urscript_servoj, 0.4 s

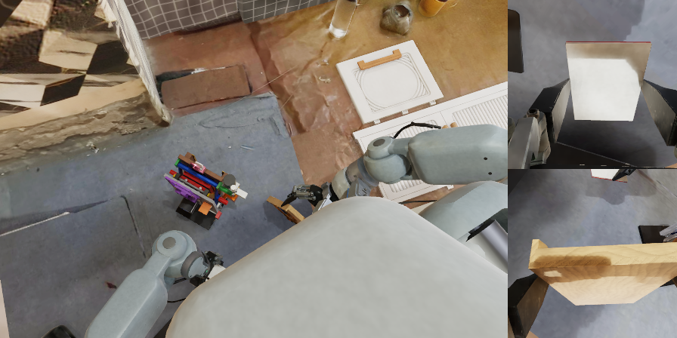R joints -67 16 -24 109 -16 19 -20, 189 -163 184, 7 69 -72, 85 33 40, 95. L joints 45 -50 40 -101 -134 4 -72, 177 96 80, -21 -11 -97, 48 -88 -1, 59. Camera 98 18 1202, 25 -15 -96, -52 -85 0
servoj([-1.1736, 0.2722, -0.4117, 1.8962, -0.2785, 0.3378, -0.3474]) # right
rq_move(16) # right
servoj([0.7850, -0.8782, 0.6916, -1.7652, -2.3317, 0.0697, -1.2593]) # left
rq_move(106) # left

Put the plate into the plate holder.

servoj([-1.1726, 0.3687, -0.4206, 1.7873, -0.0430, 0.4116, -0.4076]) # right
rq_move(46) # right
servoj([0.7639, -0.8712, 0.7179, -1.7685, -2.3468, 0.0563, -1.2448]) # left
rq_move(135) # left
